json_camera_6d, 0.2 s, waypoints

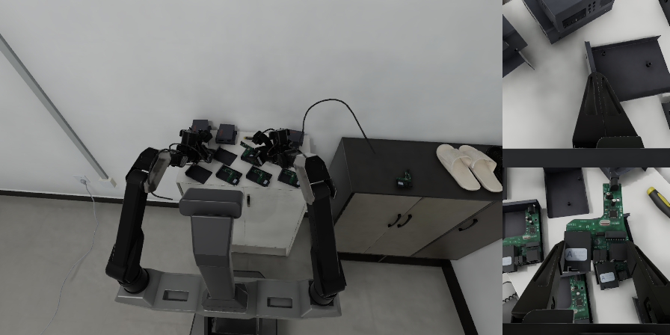R 9 -60 1103, -66 -8 75, 61 -64 46, 59. L -170 -74 1177, 51 -14 85, 77 51 -38, 0. Camera 934, 0 -60 -80
{"right": {"position": [0.009, -0.060, 1.103], "rotation": [-0.441, -0.765, -0.469, 0.614, -0.638, 0.465], "gripper": 0.059}, "left": {"position": [-0.170, -0.074, 1.177], "rotation": [0.379, -0.847, -0.374, 0.771, 0.512, -0.379], "gripper": 0.000}}

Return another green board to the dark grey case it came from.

{"right": {"position": [-0.050, -0.059, 1.121], "rotation": [-0.477, -0.726, -0.495, 0.518, -0.687, 0.509], "gripper": 0.044}, "left": {"position": [-0.170, -0.074, 1.177], "rotation": [0.379, -0.846, -0.374, 0.771, 0.512, -0.378], "gripper": 0.000}}
